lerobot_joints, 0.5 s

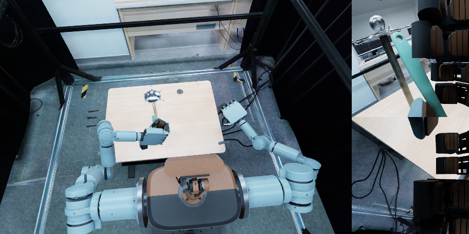R joints 128 -49 18 84 -88 -31 -54, 499 -276 163, 21 -8 -97, -98 -4 -21, 15, tips -73 -80 101, -70 -103 106, -49 -116 106, -14 -82 62, 5 -92 53. L joints -117 -82 -87 119 -77 -101 -62, 388 126 299, 97 12 -22, 10 -99 -7, 11, tips -72 84 98, -69 108 104, -44 110 100, -12 82 61, 8 91 53. Camera -108 49 1238, 50 -3 -87, -8 -100 -2
{"right_j1.pos": 128.1, "right_j2.pos": -49.4, "right_j3.pos": 17.7, "right_j4.pos": 84.3, "right_j5.pos": -88.1, "right_j6.pos": -31.3, "right_j7.pos": -54.4, "right_grip.pos": 10, "right_thumb_x.pos": -72.7, "right_thumb_y.pos": -80.5, "right_thumb_z.pos": 101.0, "right_index_x.pos": -70.3, "right_index_y.pos": -102.5, "right_index_z.pos": 106.2, "right_middle_x.pos": -49.1, "right_middle_y.pos": -116.0, "right_middle_z.pos": 106.4, "right_ring_x.pos": -14.2, "right_ring_y.pos": -81.6, "right_ring_z.pos": 61.7, "right_little_x.pos": 5.5, "right_little_y.pos": -92.0, "right_little_z.pos": 53.0, "left_j1.pos": -117.1, "left_j2.pos": -81.9, "left_j3.pos": -86.8, "left_j4.pos": 118.9, "left_j5.pos": -77.2, "left_j6.pos": -101.1, "left_j7.pos": -61.6, "left_grip.pos": 8, "left_thumb_x.pos": -72.1, "left_thumb_y.pos": 84.4, "left_thumb_z.pos": 98.2, "left_index_x.pos": -69.3, "left_index_y.pos": 107.8, "left_index_z.pos": 104.2, "left_middle_x.pos": -44.0, "left_middle_y.pos": 110.3, "left_middle_z.pos": 99.5, "left_ring_x.pos": -12.1, "left_ring_y.pos": 82.5, "left_ring_z.pos": 61.3, "left_little_x.pos": 8.3, "left_little_y.pos": 91.4, "left_little_z.pos": 52.5}

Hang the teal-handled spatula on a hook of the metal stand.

{"right_j1.pos": 128.1, "right_j2.pos": -49.4, "right_j3.pos": 17.7, "right_j4.pos": 84.3, "right_j5.pos": -88.1, "right_j6.pos": -31.3, "right_j7.pos": -54.4, "right_grip.pos": 11, "right_thumb_x.pos": -72.5, "right_thumb_y.pos": -80.4, "right_thumb_z.pos": 101.1, "right_index_x.pos": -70.1, "right_index_y.pos": -102.2, "right_index_z.pos": 106.0, "right_middle_x.pos": -49.0, "right_middle_y.pos": -115.7, "right_middle_z.pos": 106.2, "right_ring_x.pos": -14.2, "right_ring_y.pos": -81.6, "right_ring_z.pos": 61.6, "right_little_x.pos": 5.5, "right_little_y.pos": -91.9, "right_little_z.pos": 52.8, "left_j1.pos": -121.8, "left_j2.pos": -82.7, "left_j3.pos": -86.5, "left_j4.pos": 114.3, "left_j5.pos": -76.7, "left_j6.pos": -100.8, "left_j7.pos": -58.3, "left_grip.pos": 6, "left_thumb_x.pos": -72.1, "left_thumb_y.pos": 83.9, "left_thumb_z.pos": 98.8, "left_index_x.pos": -69.5, "left_index_y.pos": 108.3, "left_index_z.pos": 104.5, "left_middle_x.pos": -44.1, "left_middle_y.pos": 110.8, "left_middle_z.pos": 99.8, "left_ring_x.pos": -12.1, "left_ring_y.pos": 82.4, "left_ring_z.pos": 61.1, "left_little_x.pos": 8.3, "left_little_y.pos": 91.5, "left_little_z.pos": 52.8}
